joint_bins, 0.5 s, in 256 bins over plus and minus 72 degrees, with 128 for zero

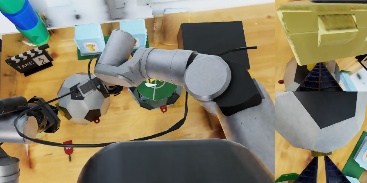R joints -92 -9 99 -54 84 -49 36, 400 101 52, 4 23 -97, 86 49 15, 17. L joints 5 20 5 -123 26 89 -42, 307 277 53, 31 -6 -95, 77 60 21, 0. Camera 139 2 888, 26 -1 -97, -4 -100 0

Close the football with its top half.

122 123 126 120 127 124 132 45 130 132 132 122 138 130 126 0
